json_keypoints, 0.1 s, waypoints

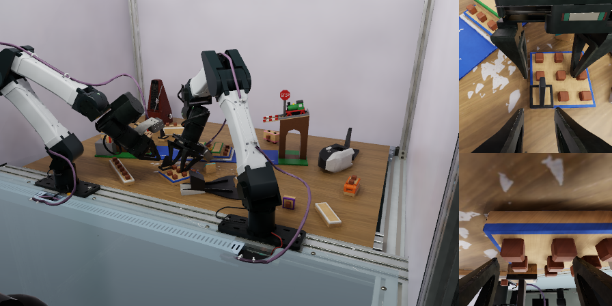R 203 46 30, -43 24 -87, -49 -87 0, 67. L 153 96 74, 61 -36 -71, -49 -87 1, 28. Camera -722 -550 503, 85 38 -37, 41 -91 0
{"right": {"points": [255.1, 16.3, 134.3, 224.7, 83.5, 30.1, 182.0, 7.5, 30.0]}, "left": {"points": [80.3, 139.0, 158.5, 141.5, 75.4, 73.8, 165.5, 117.4, 73.3]}}

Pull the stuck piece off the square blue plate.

{"right": {"points": [254.1, 16.4, 135.8, 224.6, 82.7, 30.9, 181.8, 7.2, 31.1]}, "left": {"points": [92.1, 126.0, 144.3, 153.7, 62.5, 59.7, 177.5, 104.2, 59.4]}}
